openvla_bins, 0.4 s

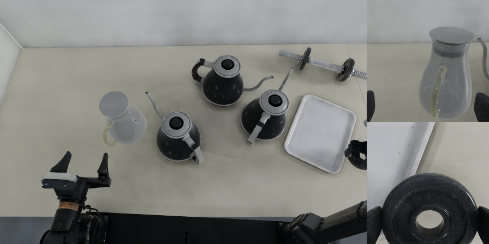R 585 105 812, 3 32 95, 99 10 -7, 93. L -272 100 705, 5 -79 61, 100 5 -2, 100. Camera 869, -3 -40 -92

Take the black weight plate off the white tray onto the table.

140 157 122 128 128 128 203 128 128 128 128 128 128 255
